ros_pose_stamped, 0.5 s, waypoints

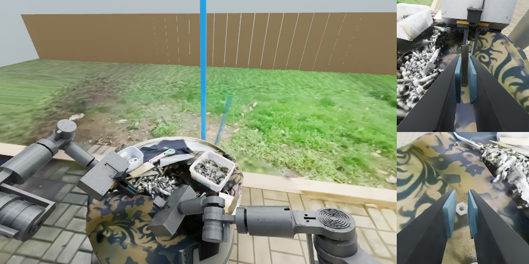R 474 155 24, 34 70 -64, 90 -43 1, 14. L 509 234 88, -21 -76 -62, -96 26 0, 7. Base. Camera 66 0 612, 85 0 -53, 0 -100 0
right_pose: {position: {x: 0.4744, y: 0.1551, z: 0.0243}, orientation: {x: -0.764, y: -0.484, z: -0.363, w: 0.225}}
right_gripper: {position: 0.0144}
left_pose: {position: {x: 0.5091, y: 0.2339, z: 0.0884}, orientation: {x: 0.547, y: -0.715, z: 0.264, w: 0.346}}
left_gripper: {position: 0.0072}
base: {forward: 0.0000, left: 0.0000, turn_left: 0.000}

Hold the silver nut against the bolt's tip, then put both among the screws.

right_pose: {position: {x: 0.4870, y: 0.1627, z: 0.1163}, orientation: {x: -0.645, y: -0.426, z: -0.531, w: 0.346}}
right_gripper: {position: 0.0000}
left_pose: {position: {x: 0.5090, y: 0.2340, z: 0.0882}, orientation: {x: 0.547, y: -0.715, z: 0.264, w: 0.346}}
left_gripper: {position: 0.0000}
